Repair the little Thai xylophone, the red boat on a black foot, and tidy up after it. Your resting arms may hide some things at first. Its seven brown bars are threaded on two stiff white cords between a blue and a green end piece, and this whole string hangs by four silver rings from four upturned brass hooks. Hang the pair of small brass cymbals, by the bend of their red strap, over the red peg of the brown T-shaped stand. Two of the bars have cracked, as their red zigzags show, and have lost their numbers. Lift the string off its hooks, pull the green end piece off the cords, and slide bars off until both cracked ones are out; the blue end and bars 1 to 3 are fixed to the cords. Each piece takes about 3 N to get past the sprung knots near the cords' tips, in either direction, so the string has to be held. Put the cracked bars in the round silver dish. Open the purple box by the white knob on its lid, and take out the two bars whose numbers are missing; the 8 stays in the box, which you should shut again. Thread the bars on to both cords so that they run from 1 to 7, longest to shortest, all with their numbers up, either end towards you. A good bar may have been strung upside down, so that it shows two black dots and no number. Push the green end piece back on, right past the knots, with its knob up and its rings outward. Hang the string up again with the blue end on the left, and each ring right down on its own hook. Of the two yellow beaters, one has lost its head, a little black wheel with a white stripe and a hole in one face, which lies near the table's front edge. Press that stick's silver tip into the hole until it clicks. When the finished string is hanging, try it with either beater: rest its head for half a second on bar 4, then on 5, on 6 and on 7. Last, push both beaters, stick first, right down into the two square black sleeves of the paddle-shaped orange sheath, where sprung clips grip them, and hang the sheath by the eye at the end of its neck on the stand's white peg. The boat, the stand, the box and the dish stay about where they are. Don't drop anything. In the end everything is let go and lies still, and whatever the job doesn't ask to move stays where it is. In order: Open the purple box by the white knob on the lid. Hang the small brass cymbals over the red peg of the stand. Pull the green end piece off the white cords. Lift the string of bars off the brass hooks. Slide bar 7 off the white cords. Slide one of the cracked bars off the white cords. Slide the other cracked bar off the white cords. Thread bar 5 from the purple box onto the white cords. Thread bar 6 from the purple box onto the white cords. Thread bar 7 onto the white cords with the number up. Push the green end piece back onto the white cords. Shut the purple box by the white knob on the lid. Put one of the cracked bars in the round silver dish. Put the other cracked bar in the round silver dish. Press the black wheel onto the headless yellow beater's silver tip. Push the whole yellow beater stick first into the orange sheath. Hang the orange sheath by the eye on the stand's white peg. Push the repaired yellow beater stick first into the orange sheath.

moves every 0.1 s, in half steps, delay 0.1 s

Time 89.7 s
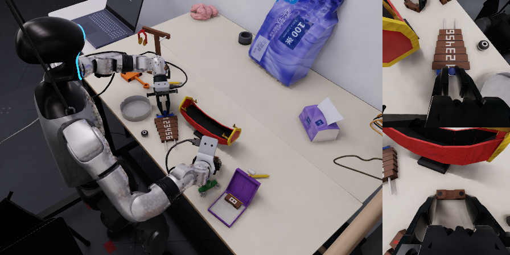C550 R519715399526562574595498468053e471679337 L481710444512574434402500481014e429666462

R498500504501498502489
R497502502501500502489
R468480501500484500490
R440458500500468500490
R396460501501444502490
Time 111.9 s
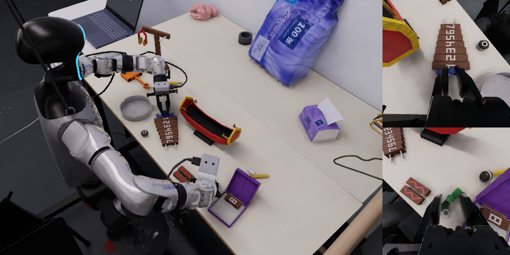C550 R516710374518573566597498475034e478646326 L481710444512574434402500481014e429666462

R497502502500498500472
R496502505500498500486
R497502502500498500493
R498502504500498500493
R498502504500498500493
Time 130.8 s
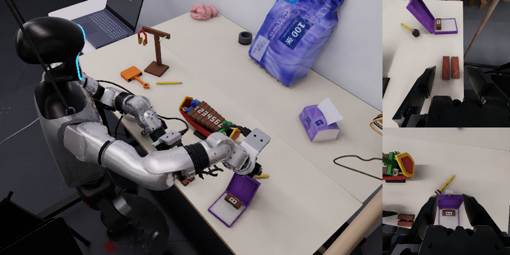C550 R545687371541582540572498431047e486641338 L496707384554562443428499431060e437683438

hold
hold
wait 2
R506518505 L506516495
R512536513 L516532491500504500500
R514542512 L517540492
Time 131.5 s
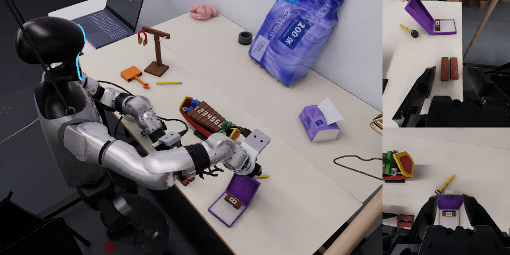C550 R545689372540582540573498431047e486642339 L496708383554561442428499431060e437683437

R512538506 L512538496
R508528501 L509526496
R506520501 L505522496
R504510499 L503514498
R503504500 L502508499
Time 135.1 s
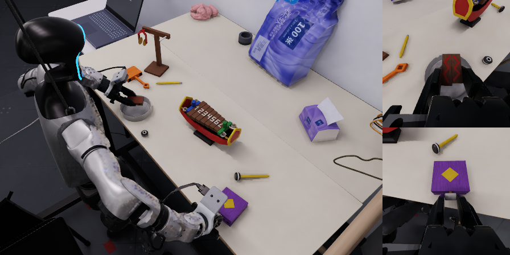C550 R522708346550571551573498431022e470639321 L453703456580560496497498400035e373672445

R498504494 L497502502
R498504494
R498502494
R499502496
hold
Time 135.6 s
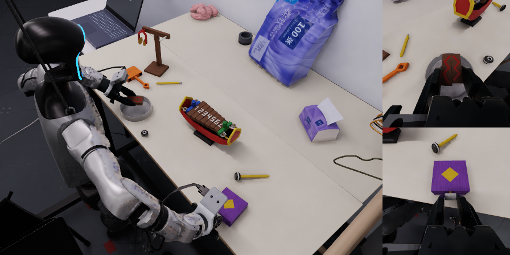C550 R521709346550571550572498431022e470639321 L453703456580560497497499400035e373672445

R500502497497500500523 L504520499
R499500498498500501523 L508538501
R506490508500498500515 L510548500
R512480516 L510546497
R520490523 L508536497
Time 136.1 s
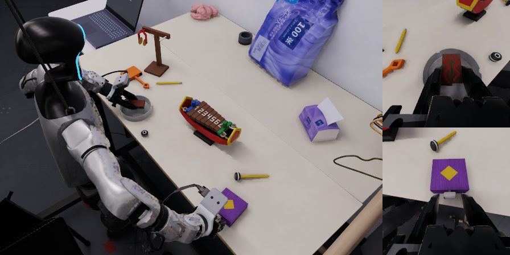C550 R522708345549572549572498431043e470639321 L454709457579561497498498400035e374674444

R519504528 L505526496
R514514519 L504514495
R508512511 L504504495
R506506505 L506498495
R502506506 L505498496
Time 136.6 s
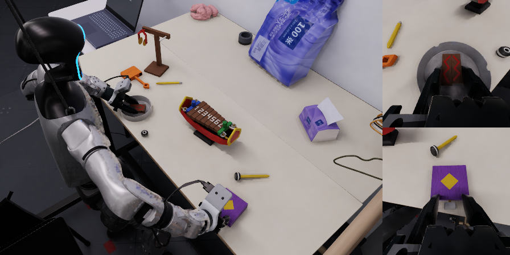C550 R524709348549571550572498431044e471641322 L454714457579561497498498400035e375676443

R499504506 L505498496
R496504505 L504498495
R496506505 L503498498
R496506505
R496504505
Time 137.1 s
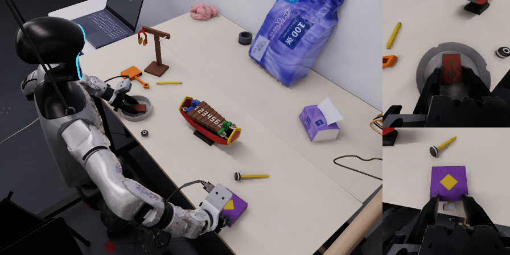C550 R525709348550571550572498431044e472641322 L454714457579561497497498400035e375676443

R496504505
R495504504
R497504502
R497504502
R497504502
R498504501
R498504501
R498504501
R498504501
R498504501
R498504501
R498504501
R494476499 L500500500500500500514
R492448496 L500500500500500500513
R469434531506486498500 L500474500500500500508
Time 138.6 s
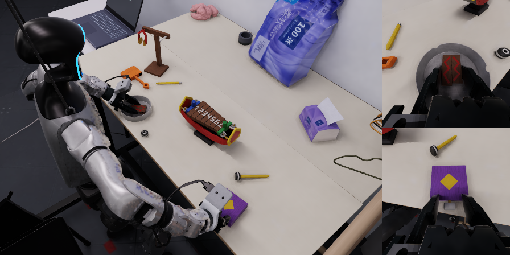C550 R524708348548572549573498431044e471640322 L454714457580560497497498400042e375676444

R455430567511474492500 L500450500
R430452606517460492500 L515434516500498503494
R420470620517454492500 L528436534499496506494
R415482627517452492500 L544460565498494507491
R416486624517454490500 L546486588497492510493
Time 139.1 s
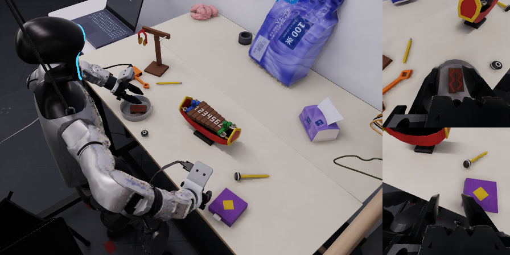C550 R509700365534568564587503450044e468633321 L460702461580560498496501400040e380674450

R412490626517454490500 L546508608496490511492
R411492625517454490500 L545516609494490512495
R412496622516454491500 L546520613496490511500
R412498619515456494500 L546522618500490510500
R414500618515456494500 L534528597500492510500
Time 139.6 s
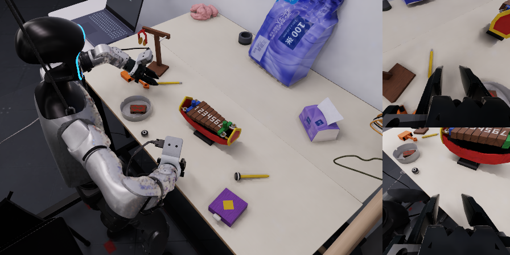C550 R488701392511559580599504484044e473642324 L473700483578563500501498400032e396671462

R412504616514456492500 L521532577500492510500
R414508612514456492500e536598561 L507524542499494506500
R415512610514456492500e528598577 L501510524
R442512589513464490500 L498498511
R461512567510472490500 L500494507
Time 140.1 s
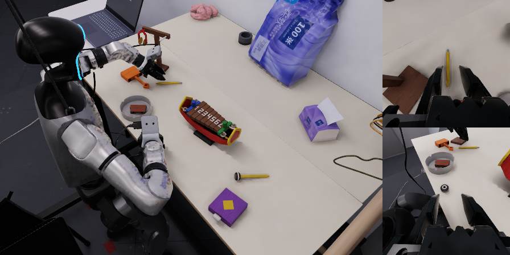C550 R467705419482549585598503519044e481663335 L477706494574567502504498400032e406670464

R483506533505486494500 L502490506
R494498515505494496500 L502490506
R504490505 L502492506
R502486506506498498500 L502492506
R498484507506498498500 L502494506
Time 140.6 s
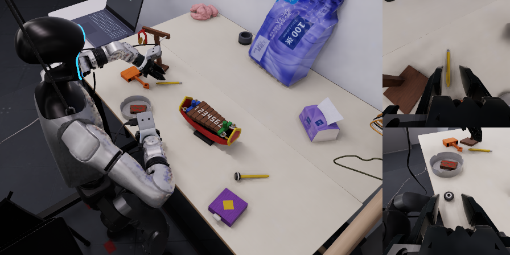C550 R463708424477549584596500527044e483668343 L477705494575567502504498400032e406670464

R499484506506498498500 L501496504
R499486506
R498490504
R500494503
R500496500
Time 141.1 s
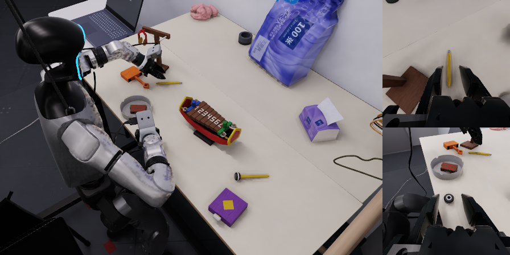C550 R463706425476547585596499528044e483668343 L477705495575566503505498400032e407669465

hold
hold
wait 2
R496516505
R493534510
R494546512
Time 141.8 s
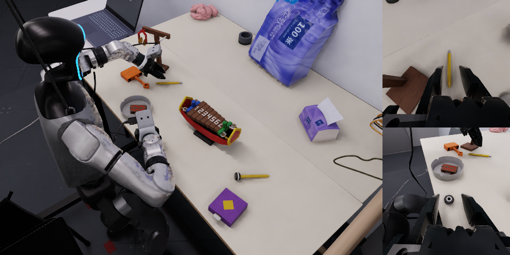C550 R463706426476546585596498528044e483669343 L477705495575566503505498400032e407669465

R496546508
R498536504
R497528502
R497518500
R496512498
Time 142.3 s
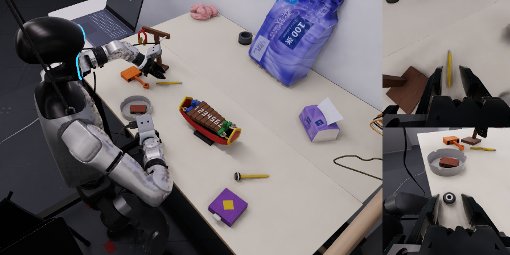C550 R462713428477547585596497528044e481673346 L477705495575566503505498400032e407670465

R496508498 L504522502500502500500
R496506498 L511542504
R496506498497500502469 L512550503
R496506498497500502469 L509548498
R505468496498500501482 L506538498
